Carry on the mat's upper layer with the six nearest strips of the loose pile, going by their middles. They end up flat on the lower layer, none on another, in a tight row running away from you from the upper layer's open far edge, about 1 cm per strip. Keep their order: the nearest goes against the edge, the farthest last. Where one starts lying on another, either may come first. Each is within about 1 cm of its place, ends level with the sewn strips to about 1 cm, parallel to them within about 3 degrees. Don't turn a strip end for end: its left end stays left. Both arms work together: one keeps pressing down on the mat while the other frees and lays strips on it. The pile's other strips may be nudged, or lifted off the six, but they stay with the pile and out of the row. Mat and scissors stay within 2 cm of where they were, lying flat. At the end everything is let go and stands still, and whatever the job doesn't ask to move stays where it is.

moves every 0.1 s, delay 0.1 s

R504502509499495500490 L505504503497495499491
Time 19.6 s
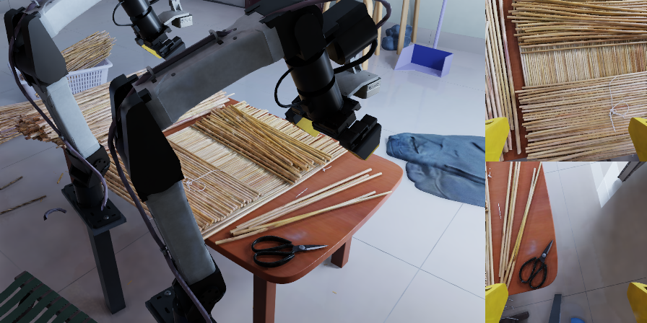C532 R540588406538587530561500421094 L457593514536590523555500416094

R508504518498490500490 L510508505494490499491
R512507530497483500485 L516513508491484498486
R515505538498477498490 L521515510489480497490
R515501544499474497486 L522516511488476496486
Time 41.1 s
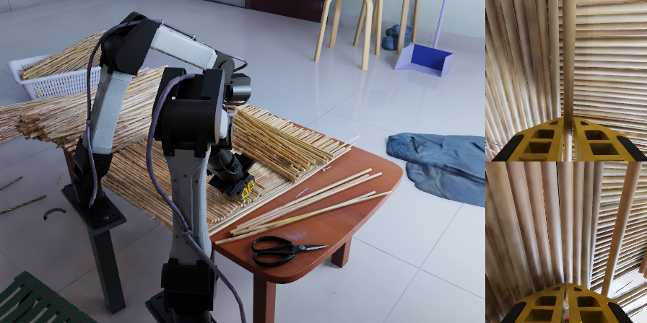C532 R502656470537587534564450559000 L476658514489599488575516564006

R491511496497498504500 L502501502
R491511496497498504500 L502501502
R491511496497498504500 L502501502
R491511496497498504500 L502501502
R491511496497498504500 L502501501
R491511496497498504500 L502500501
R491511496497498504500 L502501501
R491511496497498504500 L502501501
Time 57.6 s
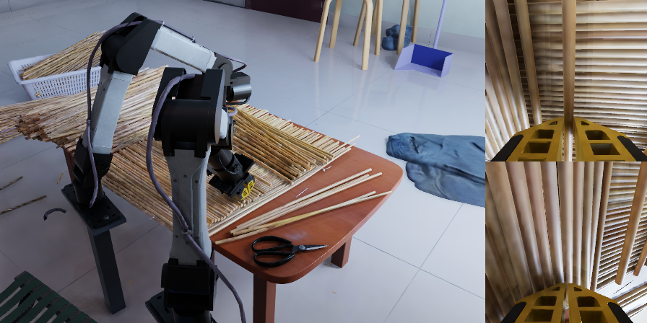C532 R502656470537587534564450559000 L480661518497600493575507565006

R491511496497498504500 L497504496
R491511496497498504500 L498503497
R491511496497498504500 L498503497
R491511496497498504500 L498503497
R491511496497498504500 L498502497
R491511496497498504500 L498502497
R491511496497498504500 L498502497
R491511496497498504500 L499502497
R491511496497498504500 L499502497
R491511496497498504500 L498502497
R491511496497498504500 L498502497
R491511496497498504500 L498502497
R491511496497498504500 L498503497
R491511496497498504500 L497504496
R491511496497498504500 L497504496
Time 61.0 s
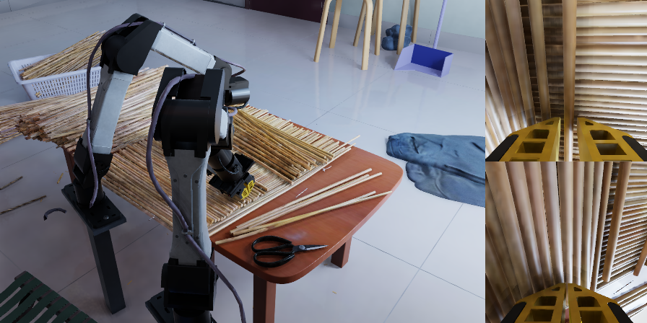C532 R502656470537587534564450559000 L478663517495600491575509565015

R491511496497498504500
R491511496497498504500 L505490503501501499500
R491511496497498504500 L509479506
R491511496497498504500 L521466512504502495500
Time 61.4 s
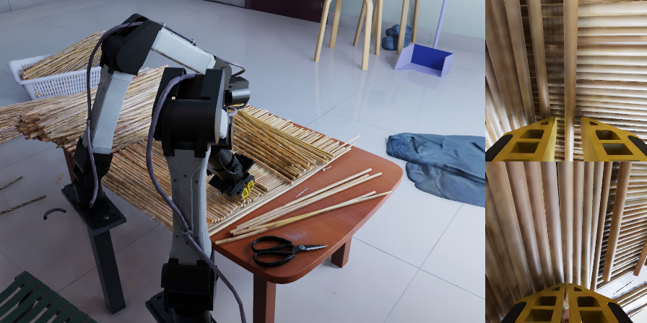C532 R502656470537587534564450559000 L478663516494599491575510565017

R491511496497498504500 L533456519508502491500
R491511496497498504500 L541464522511503487495
R491511496497498504500 L541474521512504486495
R491511496497498504500 L535482518512504488500
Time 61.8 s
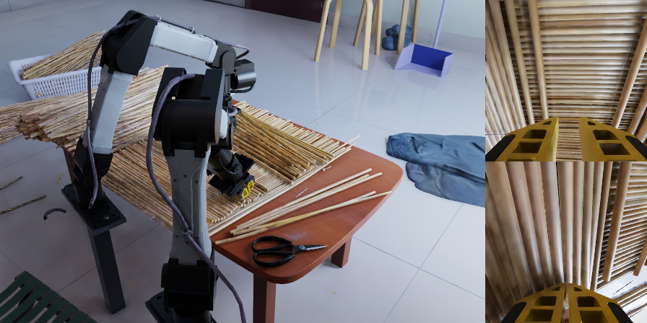C532 R502656470537587534564450559000 L486653521503600497576500565014

R491511496497498504500 L526493514510504491500
R491511496497498504500 L519501510509503494500
R491511496497498504500 L512506507507503496500
R491511496497498504500 L505510503505503499500
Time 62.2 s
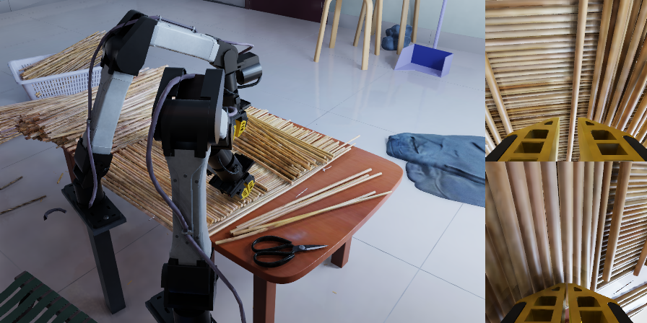C532 R502656470537587534564450559000 L495651525515599506577484562013

R491511496497498504500 L503510502505502500500
R491511496497498504500 L503508503505502499500
R491511496497498504500 L503507502504502499500
R491511496497498504500 L501504502503502500500
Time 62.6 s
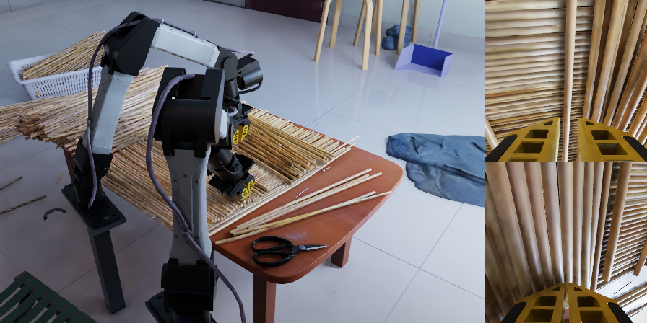C532 R502656470537587534564450559000 L497655526518598509576480561013

R491511496497498504500 L501503502503502500500
R491511496497498504500 L501505502504502500500
R491511496497498504500 L500505501503502501500
R491511496497498504500 L499502501503501501500
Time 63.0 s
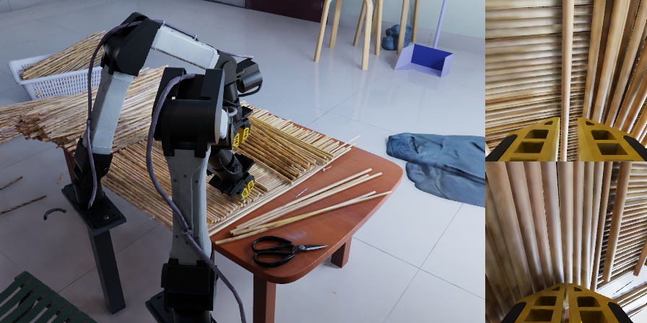C532 R502656470537587534564450559000 L498657526520597510576478561013

R491511496497498504500 L500499501503502501500
R491511496497498504500 L500499501503502501500
R491511496497498504500 L501498501503502501500
R491511496497498504500 L501498501502502501500
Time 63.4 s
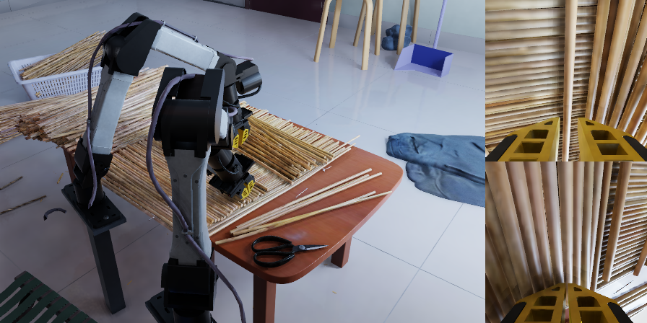C532 R502656470537587534564450559000 L497658526520597511576478561013

R491511496497498504500 L501498501502501501500
R491511496497498504500 L501498501
R491511496497498504500 L501498501
R491511496497498504500 L501498501502501501500
R491511496497498504500 L501498501
R491511496497498504500 L501498501
R491511496497498504500 L501498501
R491511496497498504500 L501498501
R491511496497498504500 L500502500502502501500
R491511496497498504500 L499505500502503500500
R491511496497498504500 L499506500502503500500
R491511496497498504500 L497508499
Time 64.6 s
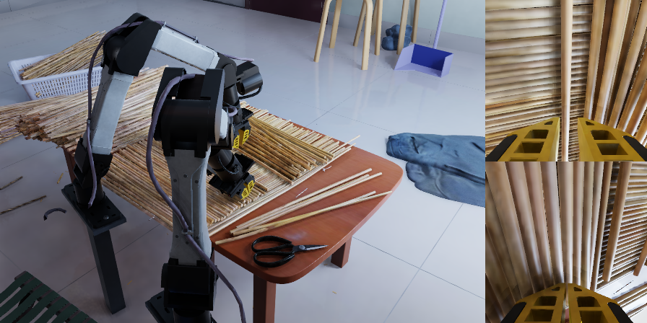C532 R502656470537587534564450559000 L498658526520597512577477559013

R491511496497498504500 L498508499
R491511496497498504500 L499509499
R491511496497498504500 L498509499501501500500
R491511496497498504500 L498510499
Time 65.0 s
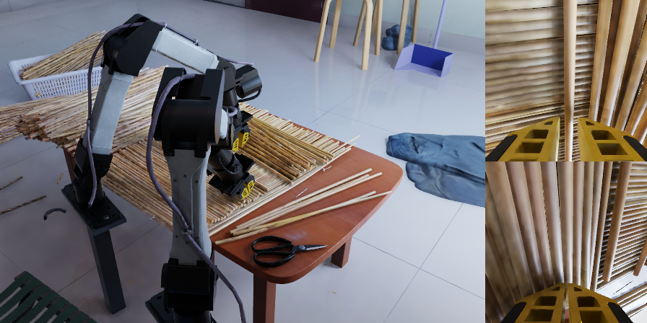C532 R502656470537587534564450559000 L498660526521597513578476558013

R491511496497498504500 L497508498
R491511496497498504500 L498505499
R491511496497498504500 L499504499
R491511496497498504500 L499503499
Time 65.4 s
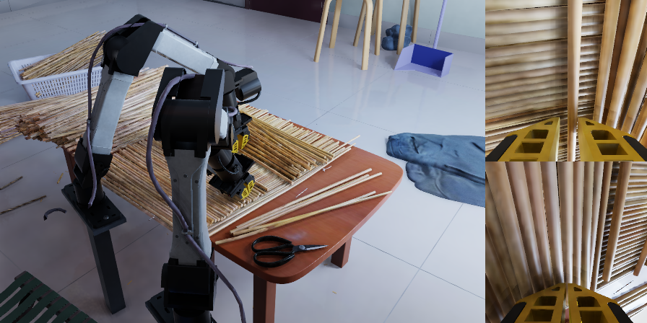C532 R502656470537587534564450559000 L497661526521597513578475558013

R491511496497498504500 L499503499
R491511496497498504500 L499503499
R491511496497498504500 L499503500
R491511496497498504500 L499503500
R491511496497498504500 L499503500
R491511496497498504500 L499503500
R491511496497498504500 L499503500
R491511496497498504500 L499503499
R491511496497498504500 L499503499
R491511496497498504500 L499502499
R491511496497498504500
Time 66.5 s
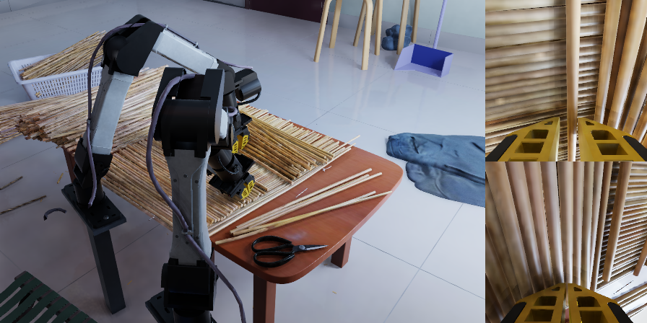C532 R502656470537587534564450559000 L497662526521597513578476557013

R491511496497498504500
R491511496497498504500
R491511496497498504500 L499502499500500500495
R491511496497498504500 L499502499500500500495
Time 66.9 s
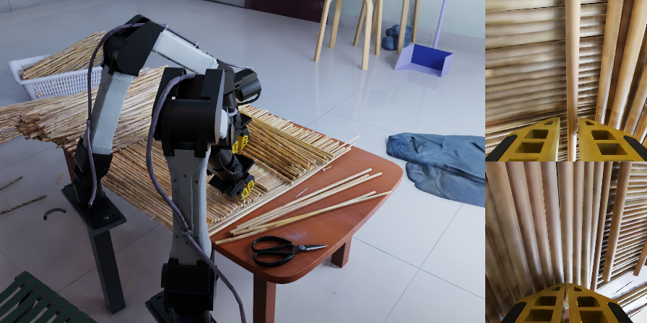C532 R502656470537587534564450559000 L497662526520597513578476557011

R491511496497498504500 L499502499500500500495
R491511496497498504500 L499502499500500500495
R491511496497498504500 L499502499
R491511496497498504500 L498502498
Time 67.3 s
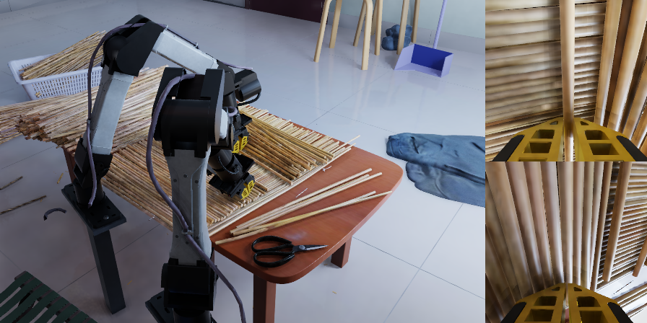C532 R502656470537587534564450559000 L497662526521597514578475557006

R491511496497498504500 L500491500
R491511496497498504500 L503480501498500501507
R491511496497498504500 L494470497494498506500
R491511496497498504500 L490460495492497508500
R491511496497498504500 L485465493491496508500
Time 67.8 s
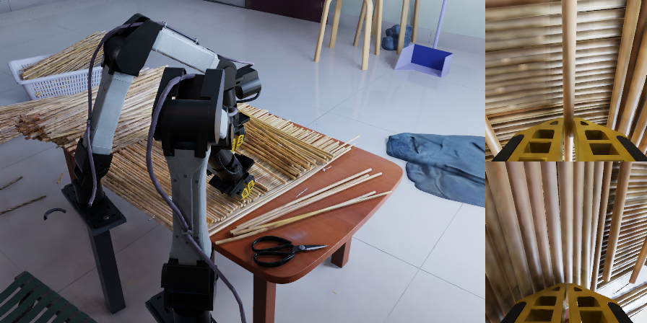C532 R502656470537587534564450559000 L493659523512599508580486559006

R491511496497498504500 L481474491490494507500
R491511496497498504500 L488483495493494503500
R491511496497498504500 L491491497494494502500
R491511496497498504500 L490495498495494501500
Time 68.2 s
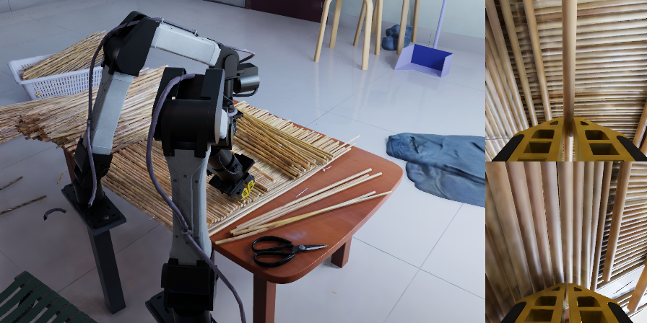C532 R502656470537587534564450559000 L486654518498600498580503560006

R491511496497498504500 L488497496494493502500
R491511496497498504500 L487499495494493503500
R491511496497498504500 L486501494494493504500
R491511496497498504500 L490501496495494502500
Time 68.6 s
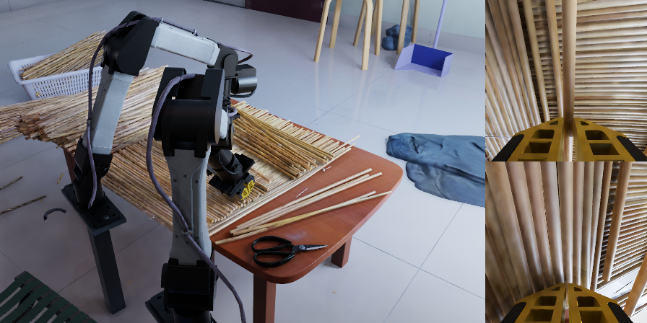C532 R502656470537587534564450559000 L482654516494600494579509560006

R491511496497498504500 L492503498496494501500
R491511496497498504500 L493505498497494500500
R491511496497498504500 L493507499497494500500
R491511496497498504500 L495505500497494499500
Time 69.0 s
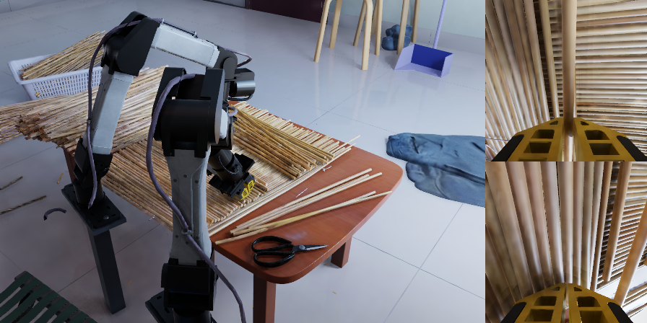C532 R502656470537587534564450559000 L480656515491599491578513561006

R491511496497498504500 L496504501498494499500
R491511496497498504500 L497505501498494499500
R491511496497498504500 L497504500498494499500
R491511496497498504500 L498502501498494499500
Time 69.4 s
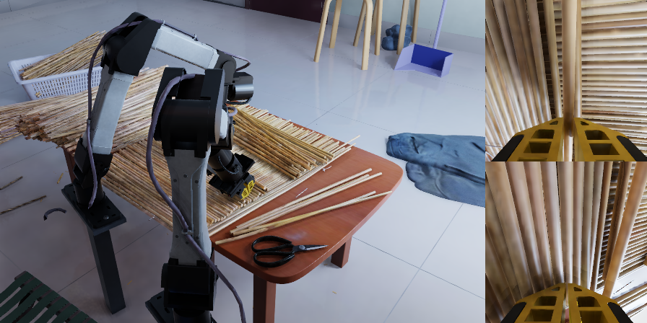C532 R502656470537587534564450559000 L479658514491599490578513561006

R491511496497498504500 L498500501498494499500
R491511496497498504500 L499499502498495498500
R491511496497498504500 L499499502499495498500
R491511496497498504500 L499499502499495499500
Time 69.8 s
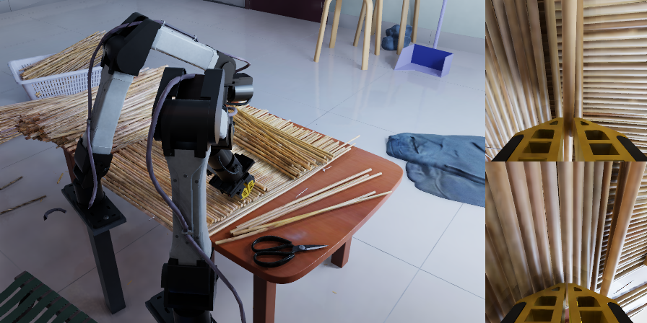C532 R502656470537587534564450559000 L478659514490599490578513561006

R491511496497498504500 L499498502498495499500
R491511496497498504500 L499498502498495498500
R491511496497498504500 L501498502499495498500
R491511496497498504500 L500498502499495498500
R491511496497498504500 L499498502499495499500
R491511496497498504500 L499498501498495499500
R491511496497498504500 L500498501498495498500
R491511496497498504500 L501498502499495498500
R491511496497498504500 L499500501498495499500
R491511496497498504500 L497503499498495499500
R491511496497498504500 L497503499498495499500
R491511496497498504500 L497504499498495499500
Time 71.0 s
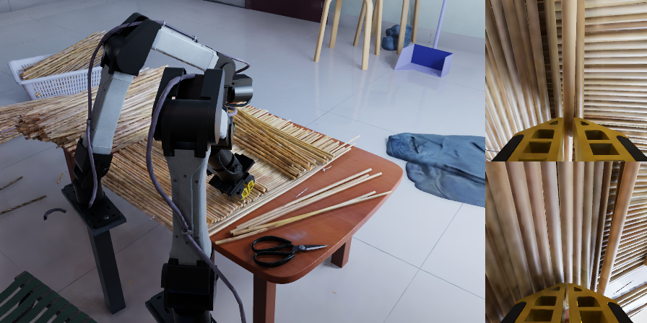C532 R502656470537587534564450559000 L478660514490599490578514561006

R491511496497498504500 L499504500499495498500
R491511496497498504500 L499504501499495498500
R491511496497498504500 L499503500499495498500
R491511496497498504500 L498501501499495499500
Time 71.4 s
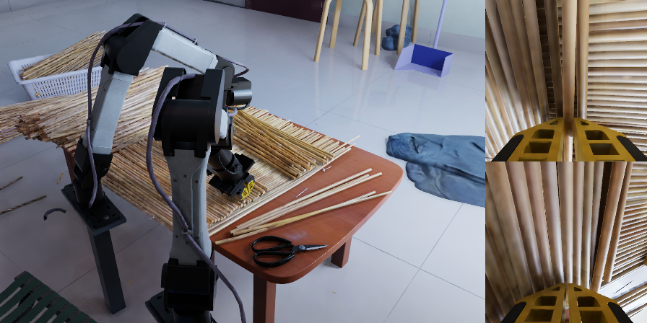C532 R502656470537587534564450559000 L478662514491599490578513562006

R491511496497498504500 L498500501499495499500
R491511496497498504500 L498499501499495499500
R491511496497498504500 L498499501499495499500
R491511496497498504500 L498499501499495499500
R491511496497498504500 L498499501499496499500
R491511496497498504500 L498499502499496499500
R491511496497498504500 L498499502499496499500
R491511496497498504500 L498499502499496499500
R491511496497498504500 L498499502499496499500
R491511496497498504500 L498499502499496499500
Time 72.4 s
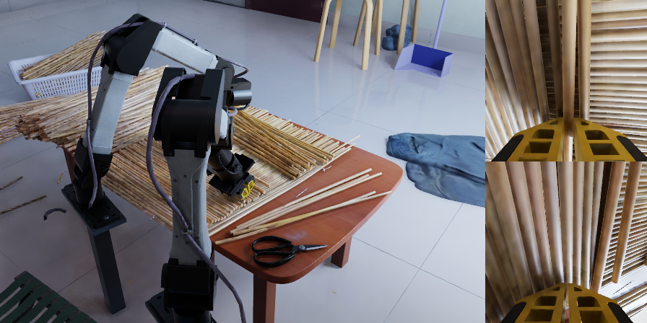C532 R502656470537587534564450559000 L478662514491599490577513562006

R491511496497498504500 L498499501499496499500
R491511496497498504500 L498499501499496500500
R491511496497498504500 L499499501500497500500
R491511496497498504500 L499499501500497500500
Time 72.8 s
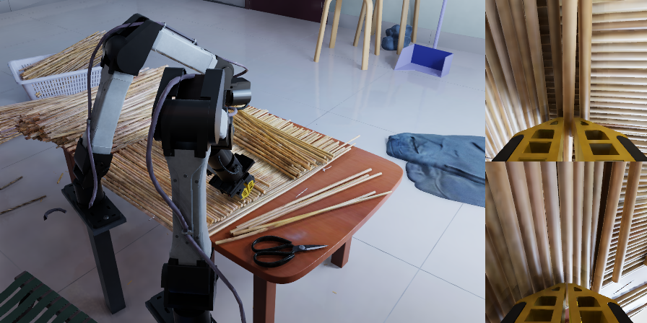C532 R502656470537587534564450559000 L478662514492599489577513562006

R491511496497498504500 L499499501
R491511496497498504500 L504491505501497498500
R491511496497498504500 L510484509502497497500
R491511496497498504500 L511478510502496497500
R491511496497498504500 L512473510502496497500
R491511496497498504500 L509483506502498497500
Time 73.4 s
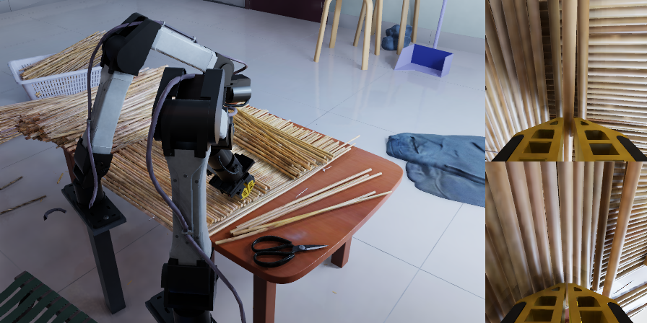C532 R502656470537587534564450559000 L478660515492599489575513564006

R491511496497498504500 L506492504501499497500
R491511496497498504500 L504496502501499498500
R491511496497498504500 L502499501
R491511496497498504500 L500501499500499500500
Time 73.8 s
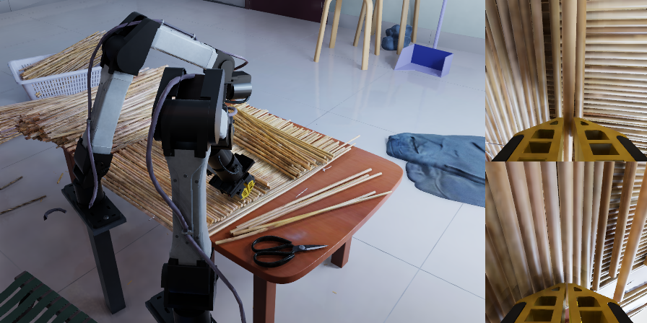C532 R502656470537587534564450559000 L478658515492599489575513565006

R491511496497498504500 L498502497
R491511496497498504500 L499501498
R491511496497498504500
R491511496497498504500 L501498500
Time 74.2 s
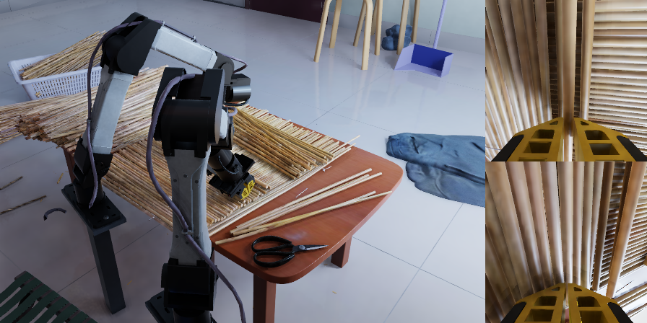C532 R502656470537587534564450559000 L477660515491599488574514566006

R491511496497498504500 L502497500
R491511496497498504500 L502497500
R491511496497498504500 L502497500
R491511496497498504500 L502497500
R491511496497498504500 L502497500
R491511496497498504500 L502497500
R491511496497498504500 L502497500
R491511496497498504500 L502497500
R491511496497498504500 L502497501
R491511496497498504500 L502497501
R491511496497498504500 L502497501
R491511496497498504500 L501499500498500498500
R491511496497498504500 L500500499496500497500
R491511496497498504500 L500502500497500497500
R491511496497498504500 L499503500498501498500
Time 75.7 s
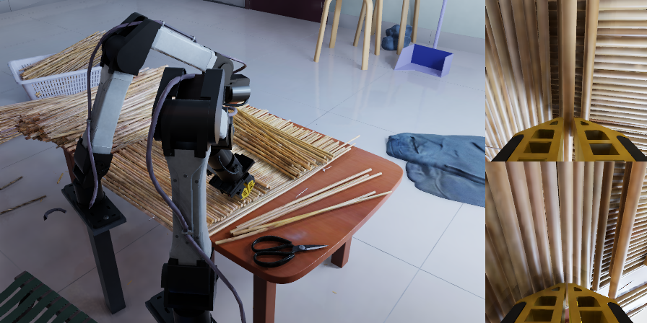C532 R502656470537587534564450559000 L477660514493599487573515567006

R491511496497498504500 L500503499
R491511496497498504500 L500503500500502499500
R491511496497498504500 L500503501
R491511496497498504500 L500502501500502499500
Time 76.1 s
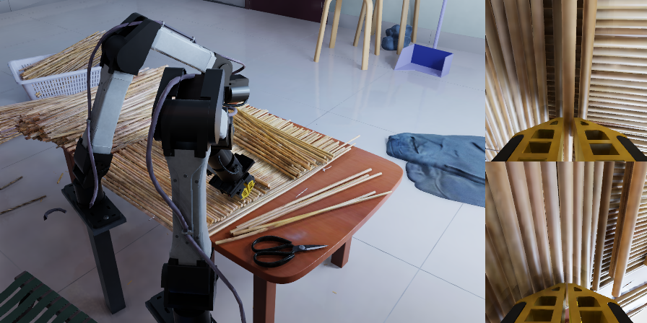C532 R502656470537587534564450559000 L478661515494599486573514567006

R491511496497498504500
R491511496497498504500
R491511496497498504500
R491511496497498504500
R491511496497498504500
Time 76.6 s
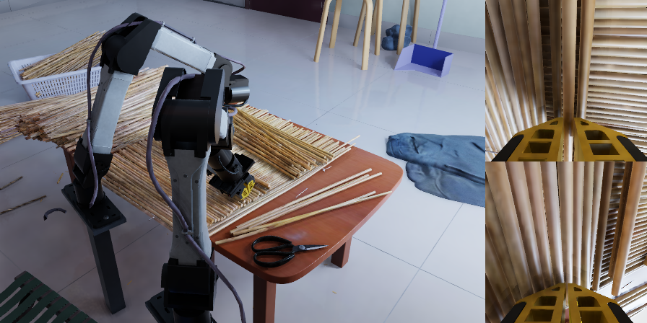C532 R502656470537587534564450559000 L478661515495599487573513567006

R491511496497498504500
R491511496497498504500
R491511496497498504500
R491511496497498504500
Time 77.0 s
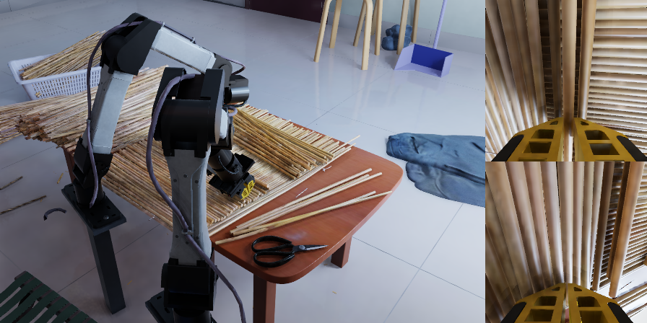C532 R502656470537587534564450559000 L478661515495599486574513566006

R491511496497498504500
R491511496497498504500
R491511496497498504500
R491511496497498504500
R491511496497498504500 L500500500500500500514
R491511496497498504500 L500500500500500500508
R491511496497498504500
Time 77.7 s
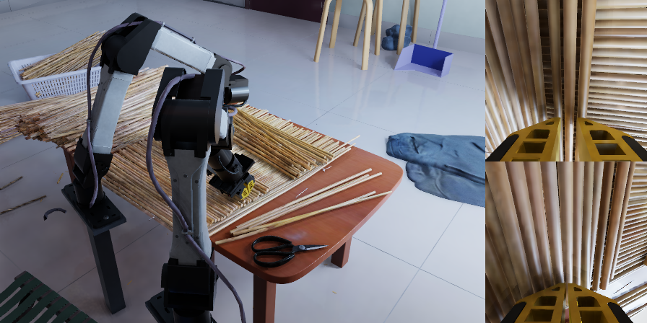C532 R502656470537587534564450559000 L478661515495599486574513566014

R491511496497498504500
R491511496497498504500
R491511496497498504500
R491511496497498504500
R491511496497498504500
R491511496497498504500
R491511496497498504500 L504490503503501500500
R491511496497498504500 L509480506505501501500
R491511496497498504500 L522469515509502496500
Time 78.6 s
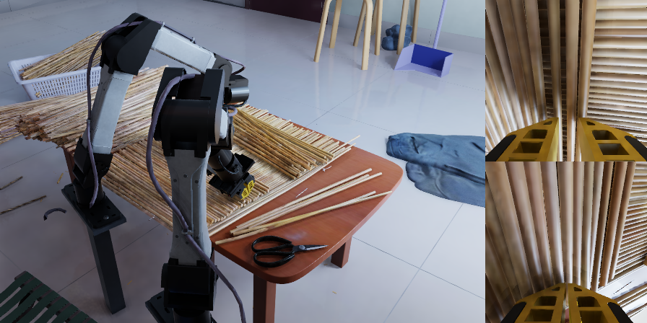C532 R502656470537587534564450559000 L478661515494599486574514566014

R491511496497498504500 L535461525513503491500
R491511496497498504500 L541466527516504487500
R491511496497498504500 L541474526516505486500
R491511496497498504500 L534481519514504489500
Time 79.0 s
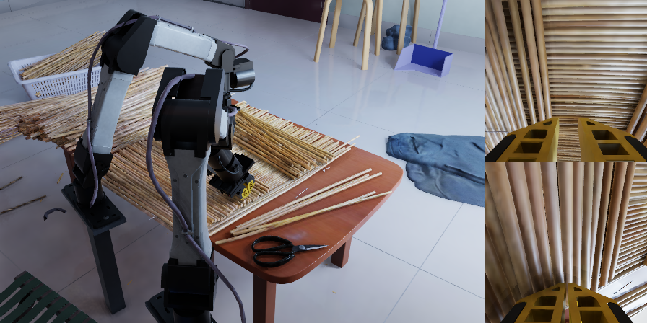C532 R502656470537587534564450559000 L486652521504600496575500566014

R491511496497498504500 L530489517513505490500
R491511496497498504500 L528497515513505491500
R491511496497498504500 L519498510510505494500
R491511496497498504500 L513502505508504497500
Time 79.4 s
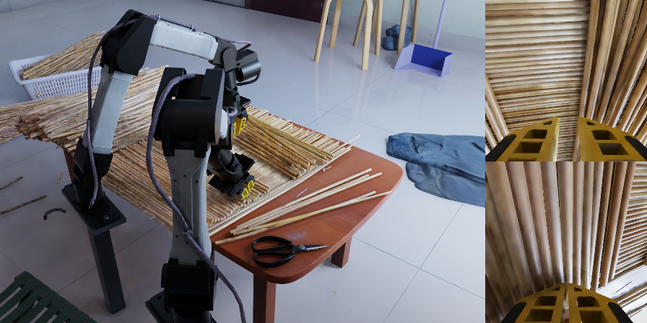C532 R502656470537587534564450559000 L496650528517598508576482562014

R491511496497498504500 L512504505507504497500
R491511496497498504500 L514504505508504496500
R491511496497498504500 L508503501505503498500
R491511496497498504500 L506505499504503499500
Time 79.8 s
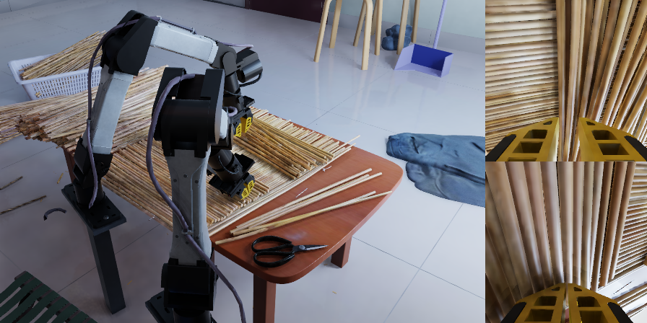C532 R502656470537587534564450559000 L500651531524596514576473559014

R491511496497498504500 L506504499504502499500
R491511496497498504500 L507505499505502499500
R491511496497498504500 L506505499504502499500
R491511496497498504500 L505506498504502499500
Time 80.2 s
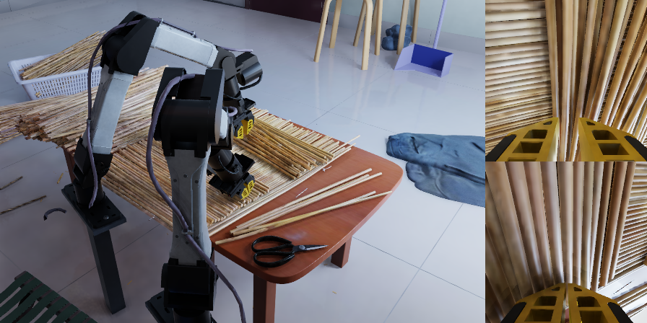C532 R502656470537587534564450559000 L501653532527595516575469558014

R491511496497498504500 L504507498504502500500
R491511496497498504500 L503505497503502501500
R491511496497498504500 L502502497503502501500
R491511496497498504500 L503501496503502501500
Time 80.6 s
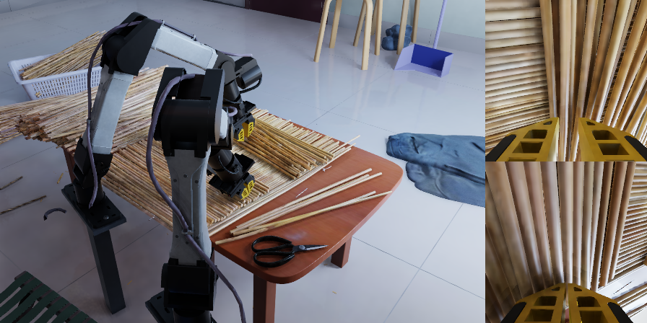C532 R502656470537587534564450559000 L502655533529594518575466557014

R491511496497498504500 L502500496502502501500
R491511496497498504500 L503499497503502501500
R491511496497498504500 L503498497503502501500
R491511496497498504500 L503498497502501501500
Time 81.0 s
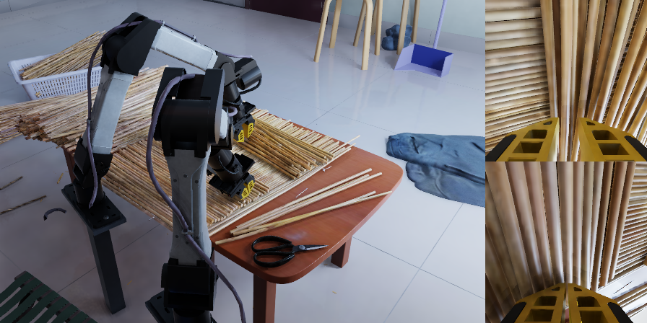C532 R502656470537587534564450559000 L502656533529594518575466557014

R491511496497498504500 L503498497
R491511496497498504500 L503498497
R491511496497498504500 L503498497
R491511496497498504500 L503498497
R491511496497498504500 L503498497
R491511496497498504500 L503498497
R491511496497498504500 L503498497
R491511496497498504500 L502498499
R491511496497498504500 L501498500
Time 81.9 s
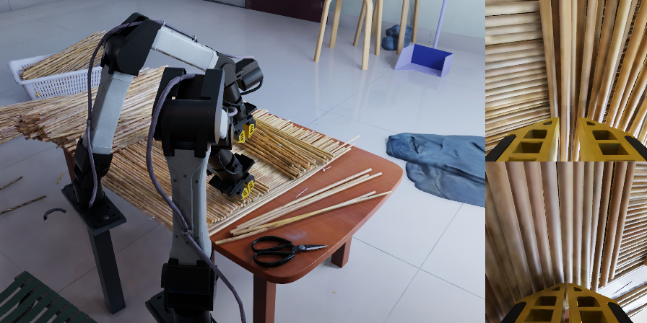C532 R502656470537587534564450559000 L503656532528594518576466556014

R491511496497498504500 L500498501
R491511496497498504500 L501498500
R491511496497498504500 L501498500
R491511496497498504500 L501498500
R491511496497498504500 L501498500
R491511496497498504500 L501498500
R491511496497498504500 L501498500
R491511496497498504500 L501498500
R491511496497498504500 L501498500
R491511496497498504500 L500502500
R491511496497498504500 L499505499
R491511496497498504500 L499506499501500500500
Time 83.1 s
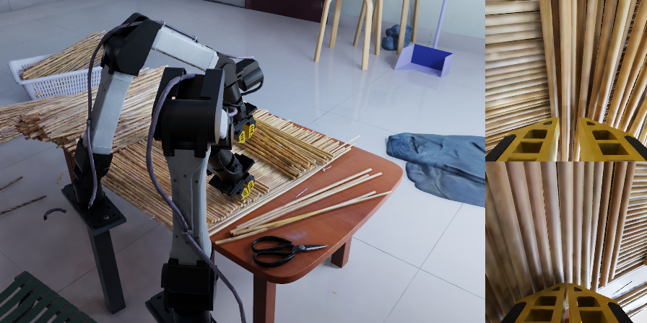C532 R502656470537587534564450559000 L503656531528594519576466555014

R491511496497498504500 L498509499
R491511496497498504500 L498511499501500499500
R491511496497498504500 L497511499
R491511496497498504500 L496511498
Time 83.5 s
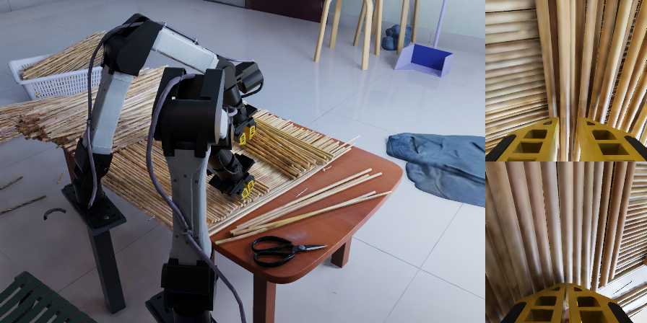C532 R502656470537587534564450559000 L503657532529593520576464555014

R491511496497498504500 L497509499500500499500
R491511496497498504500 L498507499
R491511496497498504500 L497505499
R491511496497498504500 L498503499
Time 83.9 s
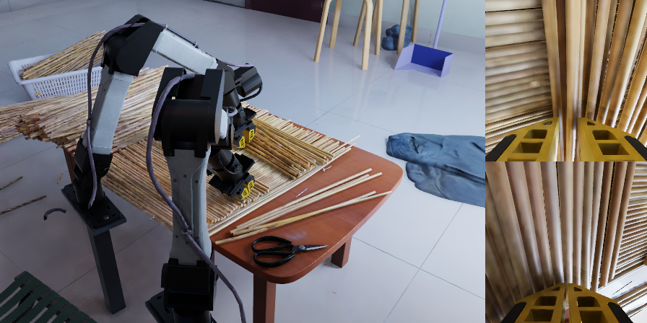C532 R502656470537587534564450559000 L503659531530593521575463555014

R491511496497498504500 L498503499
R491511496497498504500 L498503499
R491511496497498504500 L498503499
R491511496497498504500 L498503499
R491511496497498504500 L498503499
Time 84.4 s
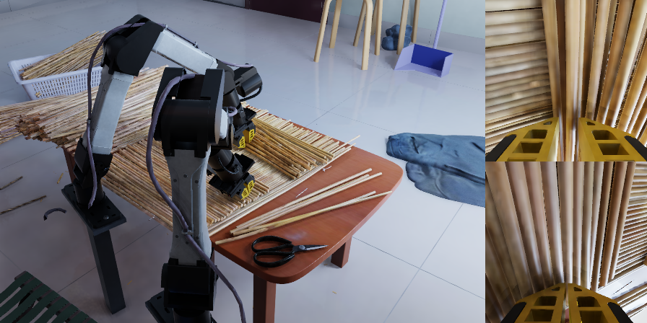C532 R502656470537587534564450559000 L503659531530593521575463555014

R491511496497498504500 L498503499
R491511496497498504500 L498503499
R491511496497498504500 L498503499
R491511496497498504500 L498503499
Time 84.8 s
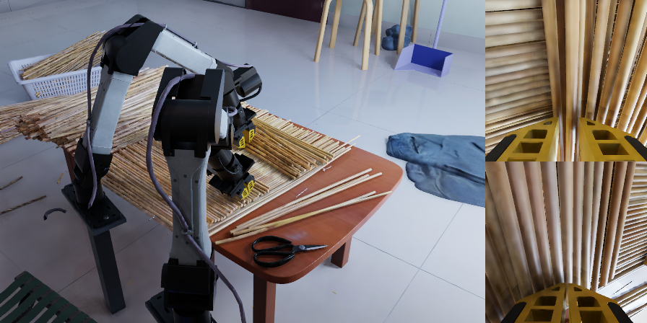C532 R502656470537587534564450559000 L503659531531593521575463554014

R491511496497498504500 L498503499
R491511496497498504500 L498503499499500501495
R491511496497498504500 L497504498499500501495
R491511496497498504500 L498504499499500501495
